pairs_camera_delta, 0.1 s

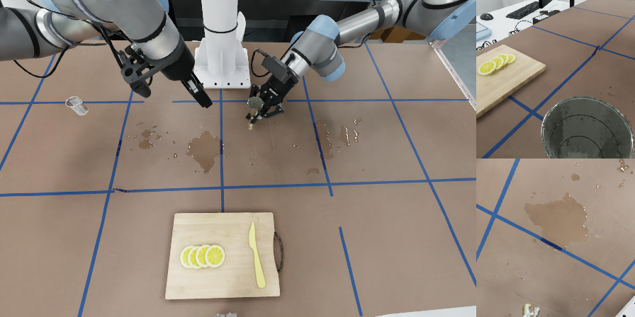R -97 -170 532, 25 24 94, -51 -79 34, 72. L 44 -131 645, -61 70 36, -64 -71 29, 21. Camera 704, 5 -42 -91

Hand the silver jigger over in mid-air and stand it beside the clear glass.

R: position x=+29 y=-3 z=+0 grip=+1 | L: position x=-95 y=-1 z=-7 rotation rx=-0.6 ry=+3.9 rz=+8.9 grip=-21
